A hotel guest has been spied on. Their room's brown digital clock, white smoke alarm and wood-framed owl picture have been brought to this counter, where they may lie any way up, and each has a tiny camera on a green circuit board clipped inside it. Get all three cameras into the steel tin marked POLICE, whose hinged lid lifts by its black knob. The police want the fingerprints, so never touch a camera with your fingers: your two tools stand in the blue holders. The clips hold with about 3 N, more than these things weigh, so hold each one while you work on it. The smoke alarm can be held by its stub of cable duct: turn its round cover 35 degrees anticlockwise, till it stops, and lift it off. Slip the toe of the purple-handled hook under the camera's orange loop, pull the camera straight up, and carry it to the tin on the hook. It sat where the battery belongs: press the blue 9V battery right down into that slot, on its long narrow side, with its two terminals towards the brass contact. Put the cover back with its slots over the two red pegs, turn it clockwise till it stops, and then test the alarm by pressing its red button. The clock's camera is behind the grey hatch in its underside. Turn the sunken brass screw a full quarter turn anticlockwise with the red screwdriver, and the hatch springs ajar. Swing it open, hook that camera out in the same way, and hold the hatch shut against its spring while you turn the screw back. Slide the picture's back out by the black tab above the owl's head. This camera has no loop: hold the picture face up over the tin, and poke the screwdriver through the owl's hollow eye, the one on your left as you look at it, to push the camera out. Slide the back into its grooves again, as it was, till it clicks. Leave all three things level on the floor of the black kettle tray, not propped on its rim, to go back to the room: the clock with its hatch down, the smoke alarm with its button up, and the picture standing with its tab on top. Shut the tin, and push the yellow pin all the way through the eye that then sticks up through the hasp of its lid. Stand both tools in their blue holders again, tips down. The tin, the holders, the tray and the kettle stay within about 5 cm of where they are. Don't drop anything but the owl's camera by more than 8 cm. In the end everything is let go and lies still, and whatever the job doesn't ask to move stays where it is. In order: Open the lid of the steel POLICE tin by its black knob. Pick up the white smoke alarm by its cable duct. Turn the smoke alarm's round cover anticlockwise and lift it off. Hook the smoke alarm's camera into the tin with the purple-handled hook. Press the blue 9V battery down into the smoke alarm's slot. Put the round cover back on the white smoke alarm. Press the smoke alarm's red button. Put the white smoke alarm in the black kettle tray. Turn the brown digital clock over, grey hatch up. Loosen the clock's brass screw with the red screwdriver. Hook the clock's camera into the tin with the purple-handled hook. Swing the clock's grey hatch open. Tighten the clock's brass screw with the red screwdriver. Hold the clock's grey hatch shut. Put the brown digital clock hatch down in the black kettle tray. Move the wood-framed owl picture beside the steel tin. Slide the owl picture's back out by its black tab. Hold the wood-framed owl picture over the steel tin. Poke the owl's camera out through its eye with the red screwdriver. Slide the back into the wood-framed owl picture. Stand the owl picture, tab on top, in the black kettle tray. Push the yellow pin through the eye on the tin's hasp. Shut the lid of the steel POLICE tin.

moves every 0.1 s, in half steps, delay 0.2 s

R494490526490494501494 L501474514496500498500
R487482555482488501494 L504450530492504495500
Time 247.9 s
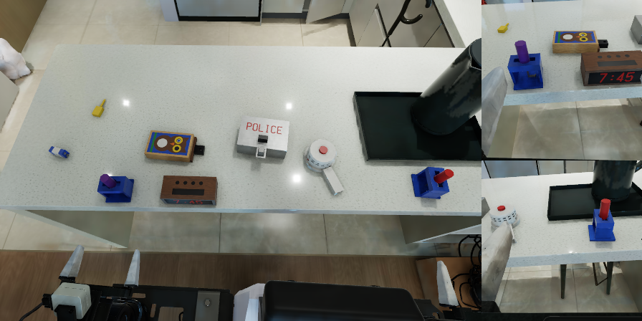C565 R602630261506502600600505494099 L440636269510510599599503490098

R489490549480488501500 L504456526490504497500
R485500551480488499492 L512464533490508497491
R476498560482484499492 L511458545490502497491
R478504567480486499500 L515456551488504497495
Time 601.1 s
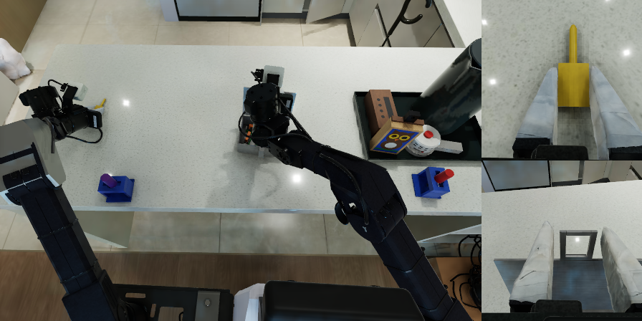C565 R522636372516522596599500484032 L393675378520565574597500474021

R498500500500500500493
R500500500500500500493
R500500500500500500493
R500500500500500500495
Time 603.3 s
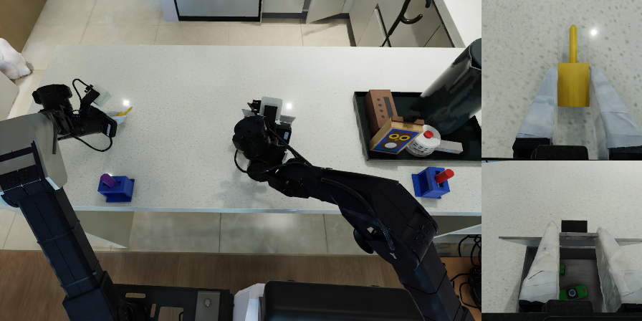C565 R519640350517530594598500482026 L415670367546567559580497440021

R488536463494496500500 L549468487508522502490
R488544467492496498500 L549466487508522502490
R488552465492496500500 L557468482510528501490
R490548471492496498500 L547470489508524502490
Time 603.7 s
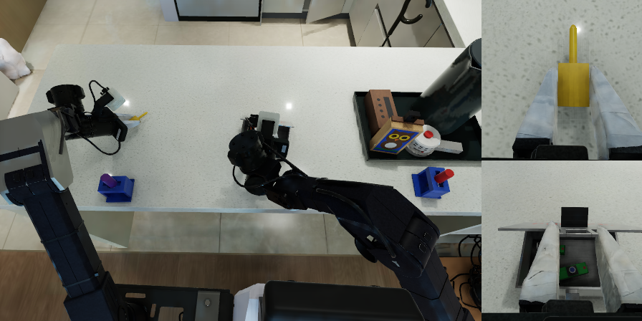C565 R518645344516532593598501482026 L427669362556567549568497427021

R490556473490496499500 L551472489508524502490
R490564475490498501500 L557472484508528502490
R491560477490496499500 L547472489508522502490
R493546486492496497524 L550470491510524499490
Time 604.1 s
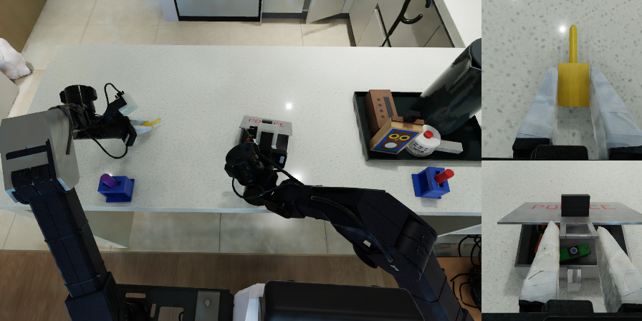C565 R517651339516535592598503482026 L438669357565567537553496415021

R494528494494496498524 L557468486510530499490
R496512496498498498515 L548472491508522502490
R496504496 L552476491508524502490
R496502498 L557476484510530501490
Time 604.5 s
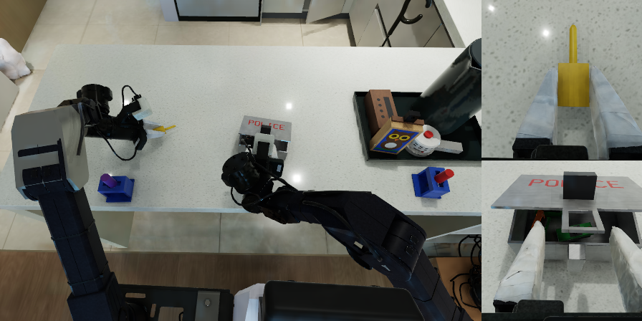C565 R516657338516538591599499483049 L447667353570566527539496408021

R498502498 L548476491508522500490
L553476489508522500490
L559478484510528499490
L549478489508524500490
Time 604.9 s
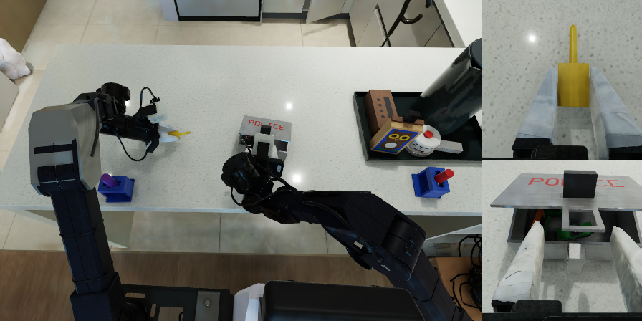C565 R516658337516538591599499483049 L458667348574566513521496402021

R500486506498500502500 L553478489508524500490
R503470512496500502500 L559478486510528499490
R503466514 L550480491508524500490
R507472524500502504500 L553480489508524500490
